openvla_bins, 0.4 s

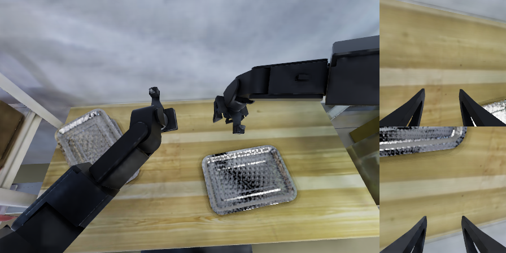R 114 -23 613, -26 51 82, -96 -8 -26, 47. L -76 -11 601, 20 6 98, 97 -19 -19, 47. Base. Camera 646, -1 -50 -87

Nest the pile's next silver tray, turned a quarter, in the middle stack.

124 122 131 129 122 119 121 121 126 128 131 125 119 121 128 128 128
